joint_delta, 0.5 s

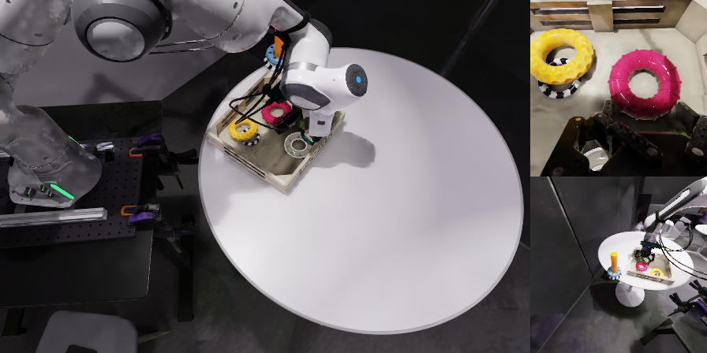R joints 3 51 5 -92 25 120 35, 577 164 12, -36 38 -85, 71 70 1, 88. Camera 469 -437 826, 4 45 -89, 100 -8 0

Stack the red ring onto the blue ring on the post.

R505495498491498507504500
